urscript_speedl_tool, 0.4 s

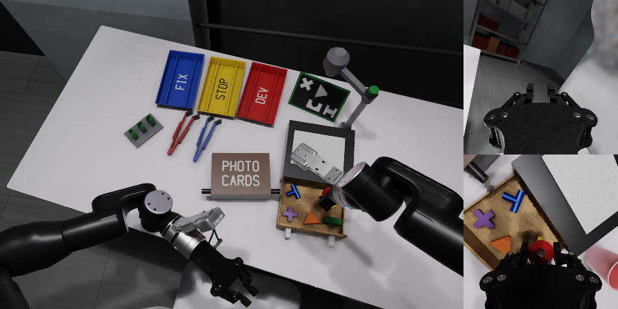R 236 747 194, 4 97 25, 70 -21 69, 32. L 32 687 -29, 76 1 -65, -57 -46 -68, 20. Camera 855, 0 93 37, 100 0 0

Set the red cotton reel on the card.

speedl(in_tool([0.026, 0.086, 0.029, 0.15, -0.72, -0.81]), a=5) # right
rq_move(255) # right
speedl(in_tool([0.000, 0.000, 0.000, 0.00, 0.00, 0.00]), a=5) # left
rq_move(180) # left
